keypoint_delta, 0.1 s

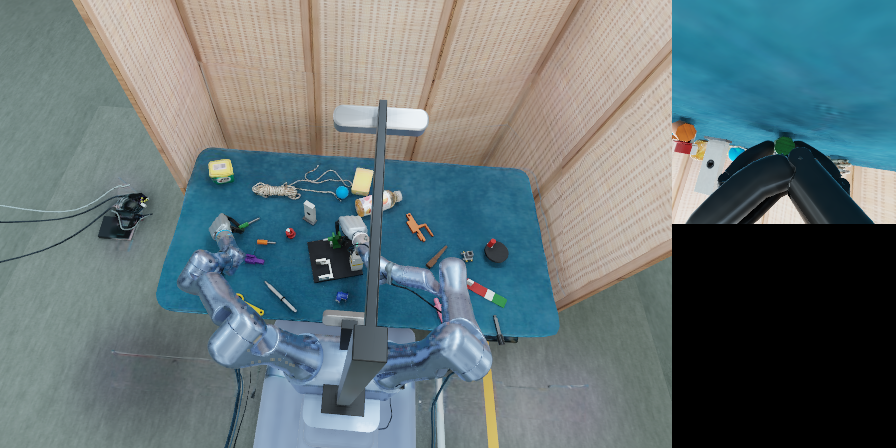R 30 1234 606, -69 71 -13, -19 0 98, 15, tips -28 100 106, -50 113 131, -52 87 95, -55 85 65, -70 83 53. L -336 1286 671, 67 57 47, -66 17 73, 16, tips 19 102 111, 43 111 135, 38 76 82, 48 74 63, 62 70 51. Camera 1297, 2 88 47, 100 -2 0

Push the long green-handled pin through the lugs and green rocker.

R500500500497500514503500486t500500500 L500500500511497489490503512l500500500
